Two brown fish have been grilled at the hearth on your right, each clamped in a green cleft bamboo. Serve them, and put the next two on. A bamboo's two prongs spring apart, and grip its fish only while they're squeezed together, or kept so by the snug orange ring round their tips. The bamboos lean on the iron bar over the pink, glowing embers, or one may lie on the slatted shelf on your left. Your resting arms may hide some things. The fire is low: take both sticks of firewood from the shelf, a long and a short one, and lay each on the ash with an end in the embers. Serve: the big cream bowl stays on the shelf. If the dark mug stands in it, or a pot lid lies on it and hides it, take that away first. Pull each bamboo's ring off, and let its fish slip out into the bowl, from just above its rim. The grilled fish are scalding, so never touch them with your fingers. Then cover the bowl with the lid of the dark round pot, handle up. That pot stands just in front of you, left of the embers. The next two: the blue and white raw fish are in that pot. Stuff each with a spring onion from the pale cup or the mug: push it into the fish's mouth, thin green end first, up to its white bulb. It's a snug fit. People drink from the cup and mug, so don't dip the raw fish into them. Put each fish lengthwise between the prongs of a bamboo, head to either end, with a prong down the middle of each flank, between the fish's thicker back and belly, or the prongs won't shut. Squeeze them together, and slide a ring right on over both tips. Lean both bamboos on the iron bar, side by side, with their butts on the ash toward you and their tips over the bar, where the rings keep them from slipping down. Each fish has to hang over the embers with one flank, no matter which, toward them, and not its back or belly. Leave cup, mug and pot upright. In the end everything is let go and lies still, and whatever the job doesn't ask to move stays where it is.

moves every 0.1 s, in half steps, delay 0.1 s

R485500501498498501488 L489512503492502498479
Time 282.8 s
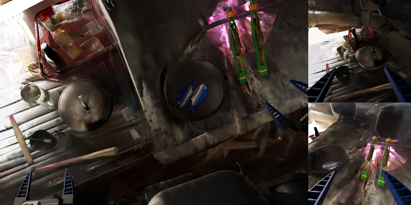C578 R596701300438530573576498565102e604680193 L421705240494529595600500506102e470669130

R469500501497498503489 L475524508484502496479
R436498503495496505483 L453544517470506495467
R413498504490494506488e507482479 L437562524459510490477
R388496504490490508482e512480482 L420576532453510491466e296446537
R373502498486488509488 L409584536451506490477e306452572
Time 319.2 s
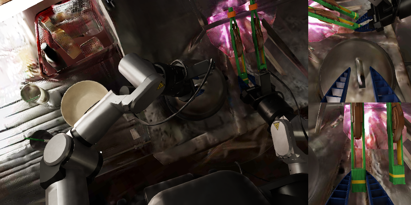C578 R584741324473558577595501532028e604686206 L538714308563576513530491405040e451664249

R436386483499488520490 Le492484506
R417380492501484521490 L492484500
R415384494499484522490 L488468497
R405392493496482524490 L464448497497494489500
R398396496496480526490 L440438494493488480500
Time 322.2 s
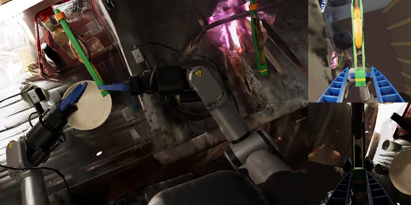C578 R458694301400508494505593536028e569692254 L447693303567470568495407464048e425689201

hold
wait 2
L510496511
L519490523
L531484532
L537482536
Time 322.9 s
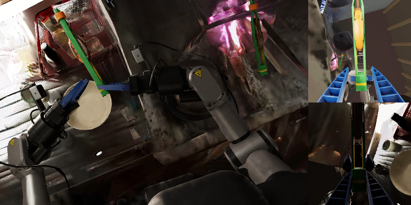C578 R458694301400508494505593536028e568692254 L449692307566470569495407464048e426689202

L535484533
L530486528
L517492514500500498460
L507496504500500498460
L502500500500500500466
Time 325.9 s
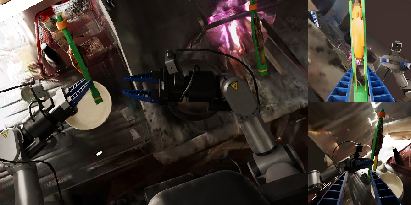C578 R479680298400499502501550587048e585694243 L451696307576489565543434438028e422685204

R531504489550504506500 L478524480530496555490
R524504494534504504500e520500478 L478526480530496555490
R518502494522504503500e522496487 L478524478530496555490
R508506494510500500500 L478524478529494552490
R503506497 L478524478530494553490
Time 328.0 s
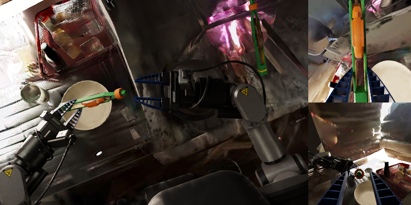C578 R485680296400493504502517598048e590694237 L438713293552528581549568445028e424687175

R456524495
R450528496
R452524495
R460520496e489500512
R478510499500500500460e502498511
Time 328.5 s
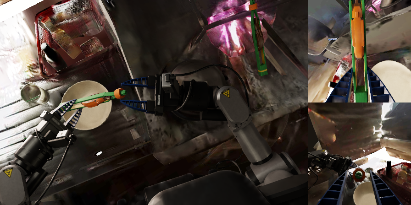C578 R474686295400493504503517598048e584695238 L438713293552528581549568445028e424687175

R493506496500500498460
R500500500500500500465
R500498498500500500473
R500500498500500500473
R500500498500500500473
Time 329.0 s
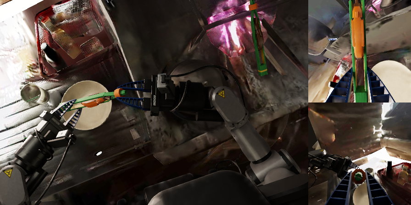C578 R473687295400493504503517598028e584695239 L437713293552528581549568445028e424687175

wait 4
R512490501
R526482502
R538474505
R544472506
R545486511505502487490
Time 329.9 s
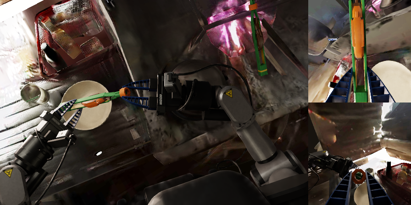C578 R478683295400493504502518598028e588693240 L438713293552528581549568445028e424687175

R544502513509504473490
R537528517517506457490
R530550520520506443490
R525574516520504441490 L497508497492496500490
R523594516522504442490 L493516494484492500490
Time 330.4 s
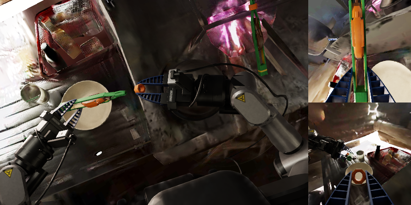C578 R488692300405528510512505599028e601686247 L437714293551529581550567445028e423686175

R520610513517504447490 L491528487471484501490
R516608512516502450490 L485538484459478500490
R508588508510502467490 L486546480452476501490
R496564507504500484490 L484548482449474500490
R494546507501500494490 L484548482447474499490
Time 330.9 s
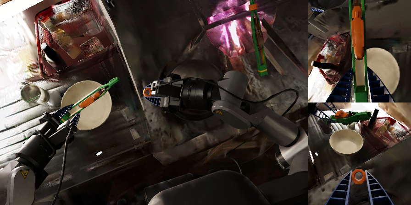C578 R493717303424562519514487598028e601683253 L433724290536556575563545436028e415678173

R492532506 L481546483446474501490
R495516505 L481544485448474502490
R500508502 L482542488449474500490
L480544489451474500490
L484544490451474498490
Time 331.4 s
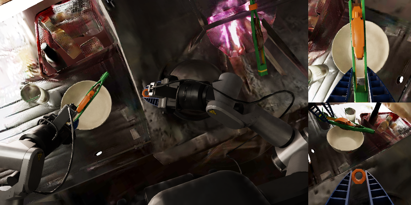C578 R492723304425563519513486598028e599684253 L427737284521587545580511441028e409674186

L491548494469484499490
L495550503485494501490
L500546498494498501490
L501534502e501498506
L500518500e495494503
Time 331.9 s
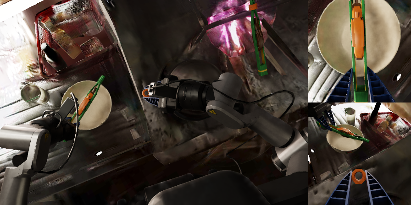C578 R492723304425563519513486598027e599684253 L425749283517594529586500449028e411676197

L497506497
hold
hold
R500500500500500500520 L500500502
R500500500500500500520 L500502502
R500500500500500500516 L500502502500500500520
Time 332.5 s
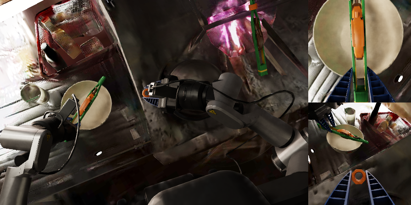C578 R492723304425563519513486598037e599684253 L425751282517594529586500449028e411676197

L500502500500500500520
L502500500500500500515
hold
hold
hold
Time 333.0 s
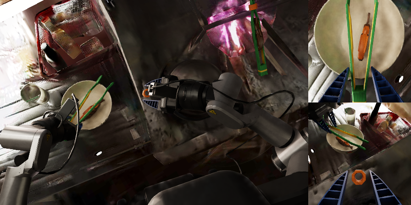C578 R492723304425563519513486598046e599684253 L425751283517594529586500449046e411676197

hold
hold
hold
R507486498
R514472493
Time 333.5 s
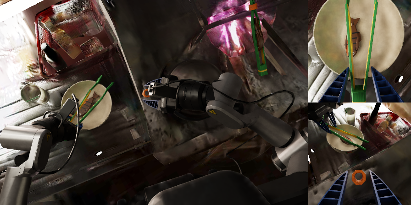C578 R492723304425563519513486598046e600684252 L425751283517594529586500449046e411676197

R536450494500504500500
R555436495500508500500
R588442509503520505500
R615456520504530509500 Le491490502
R631472521502536509500 Le491488502
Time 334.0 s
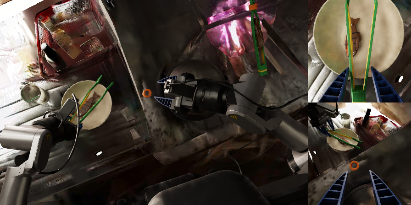C578 R505710304425560527523486596046e609679247 L425751283517594529586500449046e411676197

R631472521502536509500
R631478521502536509500e542472385
R634484524502538507500e525476387
R634498524501540506500
R635508522499538506500
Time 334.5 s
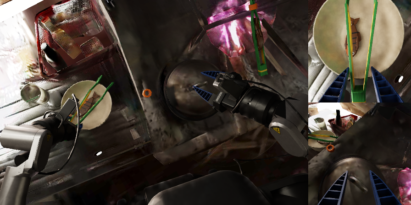C578 R538703310433553552554487583046e622673220 L425751283517594529586500449046e410675197

R631526521497538503500
R630540523498538501500
R623556519495534503500
R619566519494534501500
R613574519492532500500e471522476
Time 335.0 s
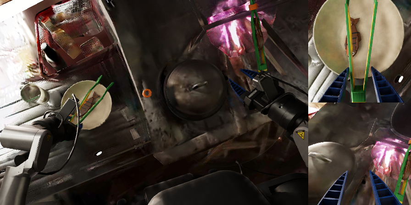C578 R569712316451552570578490562046e621669203 L425751283517594529586500449046e410674198

R607576518494530501500e470528487
R604574521494532501500
R604576521494532501500
R590566520496526501500
R579558515496522501500
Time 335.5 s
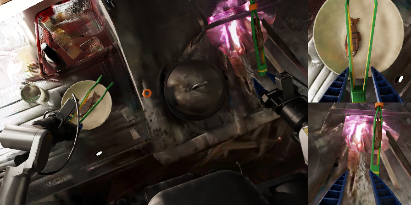C578 R597731321471556578592493539046e615675201 L425751283517594529586500449046e410674198

R555540511496516501500
R537528509498512501500
R517510508500506500500 Le493492502
R503502503 Le493492502
R500496502
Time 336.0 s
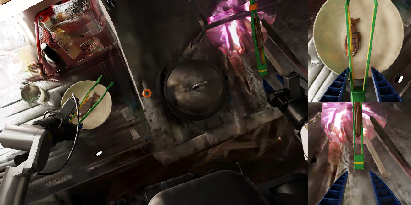C578 R608740323480558579595493529046e614677204 L425751283517594529586500449046e409674198

R498496501
hold
hold
hold
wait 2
R498508510 L500500500500500500460
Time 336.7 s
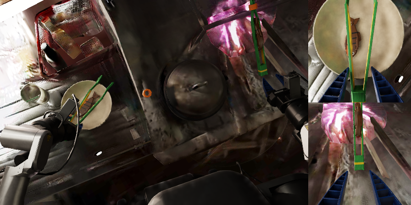C578 R608739323480558579595494529046e614677204 L425751283517594529586500449046e409673198

R495514519501498502500 L500500500500500500460
R492524531 L500500500500500500468
R493528537500498502500 L500502500500500500473
R488528540499496504500 L500502500500500500473
R490528541 L500500500500500500473
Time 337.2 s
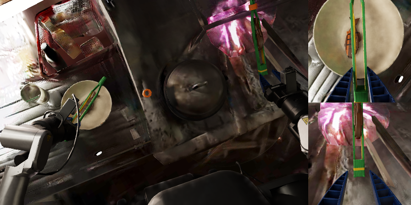C578 R606744329477557579595495530046e614680211 L425751283517594529586500449028e409673198

R492526535 L500486500
R491520529501498502500 L500470500
R496510516501498502460 L502460474500506500490
R501504504500500500460 L504460448500514500490
R502502500500500500467 L506480407500522502490
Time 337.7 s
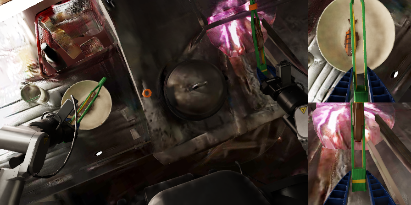C578 R605749336475556579595497532030e612682219 L426745279518594528584500446028e406670194

R500502500500500500472 L507494384500526502490
R500502500498500500472 L501522377496534501490
R500502500498500500472 L493540385498542501490
L476572422498542501490
L464594460496540499490
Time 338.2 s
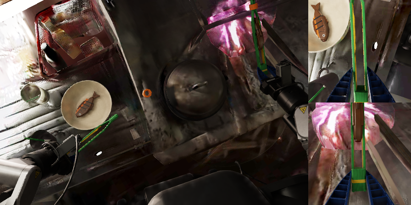C578 R605749336476557579595497532028e613682219 L426749253525594521562501422028e403662177

L474586488498524500490
L488566499500508500490
L498546500
L498534500
L500518502
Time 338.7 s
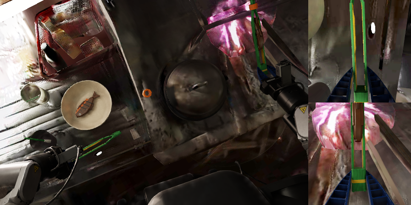C578 R605749336475557579595497532028e613682219 L422767249528595516549500413028e406669180

L500506502
hold
hold
hold
R500484498 L500500500500502500520
R501468496 L500500500500502500520
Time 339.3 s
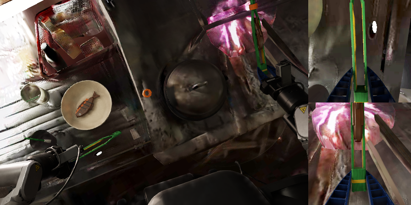C578 R605748336475557578595498532028e613682218 L422768249528595516549500413029e407670180

R502436476 L500500500500500500516
R504414458501498502490
R457416459495490511490
R411424470489486518490
R384426478489482522490 L499484498
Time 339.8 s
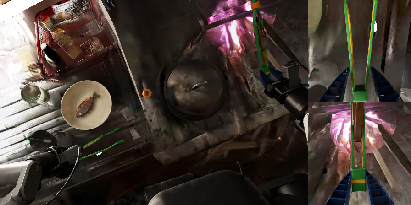C578 R598733328468559575593506535028e618676211 L421768249528595516549500413047e406670180

R384428478488480524490 L497470497
R383430480486480523490 L493442502499494494500
R382428484489482522490e501506531 L496420507501488486500
R379426483490482524490e495512538 L504424528503474472500
R377426483488482526490 L517440541504464460500
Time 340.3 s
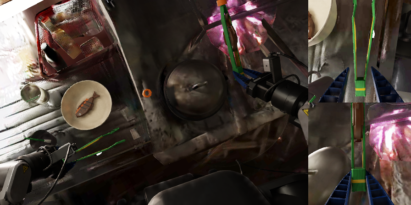C578 R567717322445559559583531546028e621674216 L422755251535592519555496417047e404665178

R377434483488480524490 L519448548505460456500
R373436480488480524490 L521448548503460453500
R370444477486480525490 L520448546503458453505
R367448478487480528490 L519446548505458456505
R365458478485480527490e452536561 L522446546503460455500
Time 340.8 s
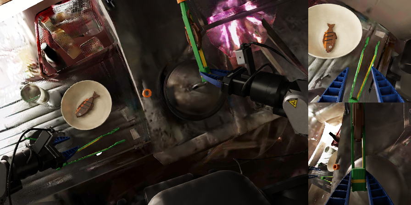C578 R535703316424551540565556552028e617677230 L428740263559571539575470440050e406668178

R366466476483480527490 L523446549503462453500
R364470477483480527490 L523442551502466449500
R362476475483480529490 L522440553503470447500
R360482474483480529490 L525434558503476445500
R362484475483480529490 L529430560503480443500
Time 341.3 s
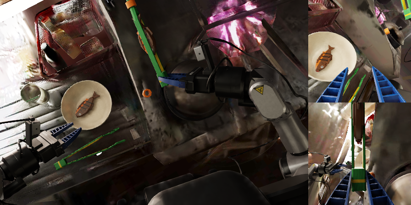C578 R501697309408536518540577550028e602686244 L434725277570539560568437463051e411676178

R362484475481480528490 L528428564504486441500
R364484475481482526490 L530426563504490441500
R378486479484484525490 L529424567504494441500
R390486479484484523490 L530424565504498439500
R421490487488490516490 L528430562505498444500
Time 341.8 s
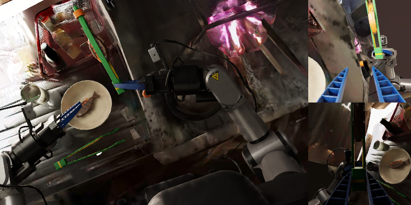C578 R468695302401515498513591540028e580691253 L442705293573498568528410467051e418684190

R445492491493494511490 L528434556506498448500
R474494498497496505490 L519452542503498462500
R492494500e508490516 L512466528502500474500
R499492504e516492512 L503484513501500488500
L501494504
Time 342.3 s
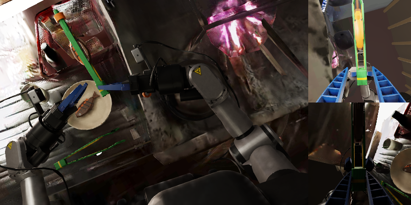C578 R459694300401508492505593536028e571690257 L447693303567470568495407464051e426689201

R500496502
R500496502
R501496502
R501496502
hold
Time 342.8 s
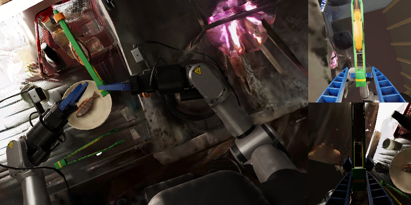C578 R459694300401509492505593536028e572690258 L447693304567470568494407464051e426689201

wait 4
L507496512
L515492524499498498500
L529484534
L540482539
L537484534
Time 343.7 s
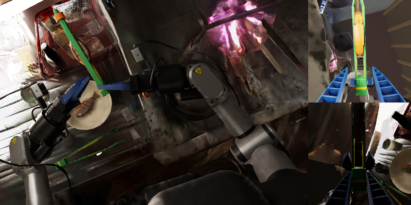C578 R459694301401508492505593536028e572690258 L450691309565470570494406465051e427690203

L529488525
L516494512500502500460
L509498504500502500460
L504502501500500500463
L504500499500500500473
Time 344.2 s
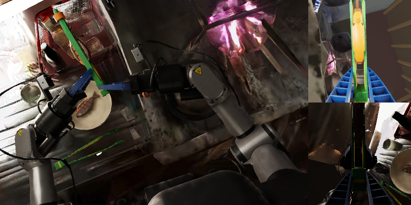C578 R459694301401508492505593536028e572690258 L454688313566470569494407465028e429690206

L504502499500502500473
L504500499500502500473
hold
hold
hold
